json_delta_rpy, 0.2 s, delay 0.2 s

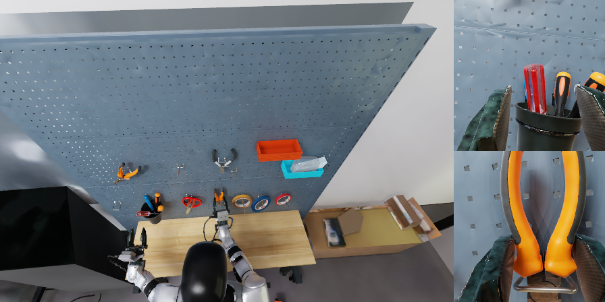R 407 -18 265, 93 13 34, 15 -99 -2, 42. L 248 333 289, 88 0 48, -3 -100 6, 45. Camera -47 -51 1145, 66 -1 -75, -2 -100 -1

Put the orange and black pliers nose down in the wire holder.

{"right": {"position": {"x": -0.6, "y": 0.7, "z": 1.1}, "rotation": {"roll": 0.1, "pitch": 0.0, "yaw": 0.1}, "grip": 0.76}, "left": {"grip": 0.56}}
